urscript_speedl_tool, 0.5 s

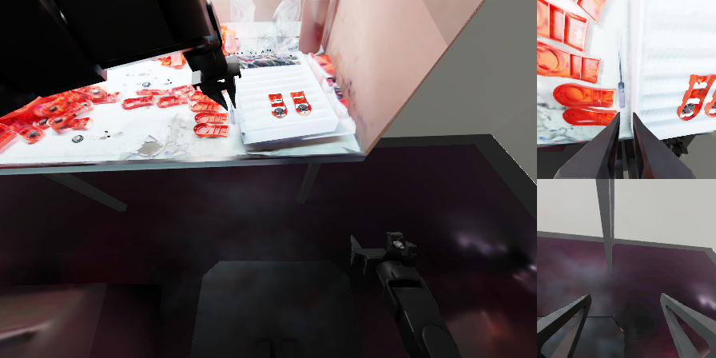R 285 520 105, 7 55 83, 99 -14 1, 99. L -99 297 389, 15 99 5, 97 -16 16, 18. Base. Camera 353, -1 87 50, 100 1 0

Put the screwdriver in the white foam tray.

speedl(in_tool([0.000, 0.000, 0.000, 0.00, 0.00, 0.00]), a=5) # right
rq_move(3) # right
speedl(in_tool([-0.015, -0.011, 0.051, -0.04, -0.02, -0.04]), a=5) # left
rq_move(207) # left
set_base([0.000, 0.000, 0.000])
